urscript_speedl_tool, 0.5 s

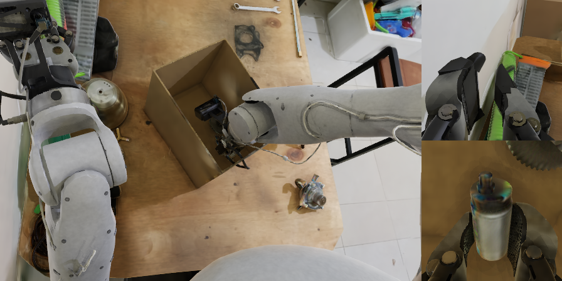R 283 813 267, 5 100 2, 81 -5 59, 29. L -144 428 324, -40 0 92, 92 0 40, 8. Camera 848, 27 91 32, 96 -28 0

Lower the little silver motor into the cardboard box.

speedl(in_tool([0.000, 0.000, 0.016, 0.00, 0.00, 0.00]), a=5) # right
rq_move(163) # right
speedl(in_tool([0.000, 0.000, 0.000, 0.00, 0.00, 0.00]), a=5) # left
rq_move(241) # left
